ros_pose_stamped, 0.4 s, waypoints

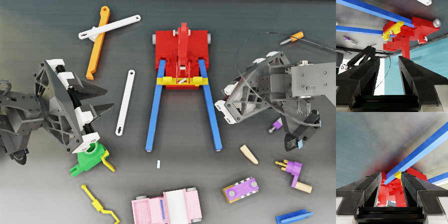R 105 -120 64, 25 37 -90, -71 69 9, 26. L 51 119 137, 34 -62 -71, 87 49 -1, 23. Camera -149 -10 780, 27 2 -96, 3 -100 -1
right_pose: {position: {x: 0.1054, y: -0.1196, z: 0.0639}, orientation: {x: -0.370, y: 0.901, z: 0.126, w: 0.188}}
right_gripper: {position: 0.0258}
left_pose: {position: {x: 0.0510, y: 0.1190, z: 0.1373}, orientation: {x: 0.468, y: 0.798, z: -0.195, w: 0.326}}
left_gripper: {position: 0.0235}

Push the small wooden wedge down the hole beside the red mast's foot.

right_pose: {position: {x: -0.0039, y: -0.1504, z: 0.0564}, orientation: {x: -0.316, y: 0.949, z: -0.001, w: 0.000}}
right_gripper: {position: 0.0260}
left_pose: {position: {x: 0.0510, y: 0.1189, z: 0.1374}, orientation: {x: 0.468, y: 0.798, z: -0.194, w: 0.326}}
left_gripper: {position: 0.0237}
